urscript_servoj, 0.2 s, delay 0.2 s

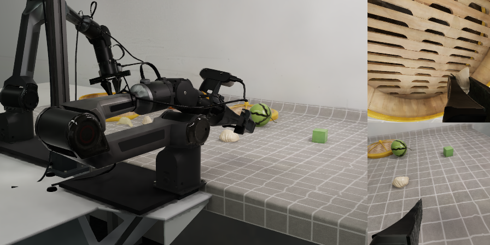R joints -1 1 2 -4 26 10, 169 -312 104, 90 -7 -43, -11 -99 -8, 100. L joints 10 108 -80 -18 66 -16, 372 299 72, 4 -27 -96, 54 -81 24, 15. Camera -721 -872 336, 76 61 -22, 62 -78 0
servoj([-0.0259, 0.0131, 0.0312, -0.0724, 0.4619, 0.1768]) # right
rq_move(0) # right
servoj([0.1719, 1.8861, -1.3899, -0.3130, 1.1519, -0.2850]) # left
rq_move(216) # left

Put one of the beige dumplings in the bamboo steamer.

servoj([0.1685, 1.9351, -1.3872, -0.2968, 1.1250, -0.2907]) # left
rq_move(128) # left
